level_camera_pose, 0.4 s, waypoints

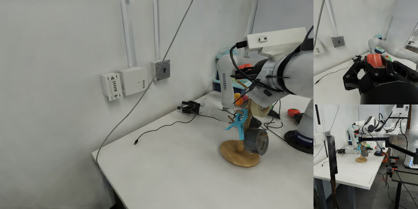R 308 160 542, 6 24 97, 100 -9 -4, 54. Camera 551, -2 45 89, 100 5 0
R577540386506524597600491496054

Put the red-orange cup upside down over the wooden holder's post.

R585536386500516599599489502014
